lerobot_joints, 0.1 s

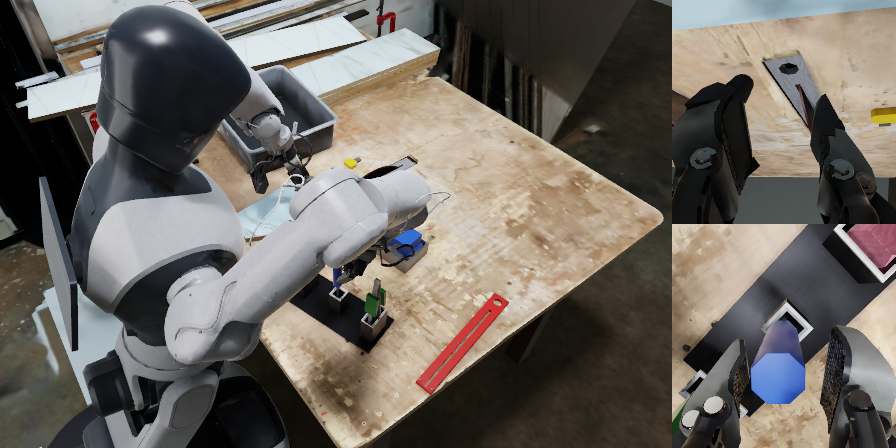R joints 60 -77 -68 -98 -81 -41 -66, 305 -129 150, -47 21 -86, 39 92 1, 44. L joints 112 94 -85 -122 100 16 2, 409 230 93, 36 -13 -92, 22 97 -5, 31. Camera -51 -719 1037, 35 59 -73, 86 -51 0
{"right_j1.pos": 59.7, "right_j2.pos": -76.8, "right_j3.pos": -67.8, "right_j4.pos": -98.0, "right_j5.pos": -80.9, "right_j6.pos": -41.0, "right_j7.pos": -66.1, "right_grip.pos": 36, "left_j1.pos": 112.3, "left_j2.pos": 93.9, "left_j3.pos": -85.2, "left_j4.pos": -122.4, "left_j5.pos": 99.8, "left_j6.pos": 15.6, "left_j7.pos": 1.8, "left_grip.pos": 26}

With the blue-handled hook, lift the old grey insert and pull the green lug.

{"right_j1.pos": 60.0, "right_j2.pos": -78.8, "right_j3.pos": -69.3, "right_j4.pos": -98.8, "right_j5.pos": -79.2, "right_j6.pos": -39.6, "right_j7.pos": -65.0, "right_grip.pos": 36, "left_j1.pos": 112.3, "left_j2.pos": 93.9, "left_j3.pos": -85.2, "left_j4.pos": -122.4, "left_j5.pos": 99.8, "left_j6.pos": 15.6, "left_j7.pos": 1.8, "left_grip.pos": 25}
